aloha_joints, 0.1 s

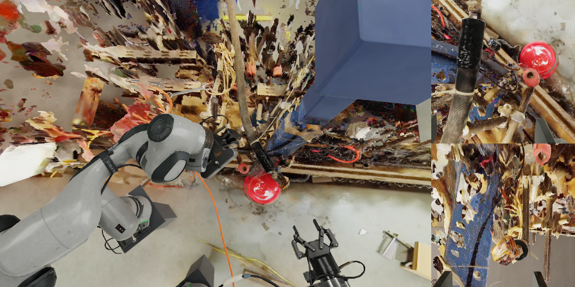R joints 20 -6 -45 -135 71 105 46, 523 -229 1203, 37 86 -35, -93 36 -8, 73. L joints 11 -38 -17 -141 -29 129 103, 463 138 1294, 43 -25 -87, -89 3 -45, 87. Camera 297 -1 2101, 18 22 -96, 78 -62 0
[0.194, -0.671, -0.294, -2.466, -0.501, 2.243, 1.797, 0.98, 0.354, -0.098, -0.780, -2.355, 1.234, 1.831, 0.801, 0.82]

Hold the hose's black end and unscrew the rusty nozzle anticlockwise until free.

[0.136, -0.588, -0.335, -2.482, -0.570, 2.402, 1.837, 0.98, 0.353, 0.021, -0.796, -2.301, 1.323, 1.698, 0.915, 0.81]
